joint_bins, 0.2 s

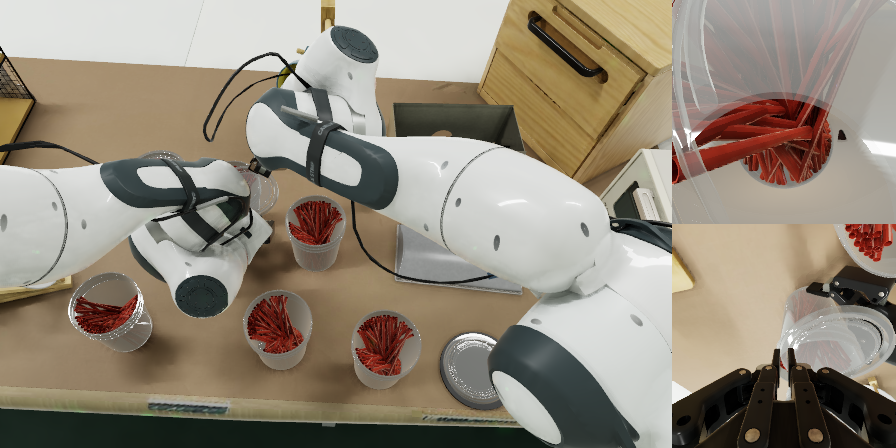R joints 46 28 -9 -90 33 136 121, 568 144 137, 10 46 -88, -98 20 -1, 10. L joints -13 7 -14 -141 122 155 -141, 528 187 11, 77 5 -64, 5 -100 -1, 85. Camera 2 6 857, 53 -1 -85, 3 -100 4

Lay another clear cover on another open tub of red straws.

128 134 128 140 127 123 132 0 128 128 128 128 128 128 128 133
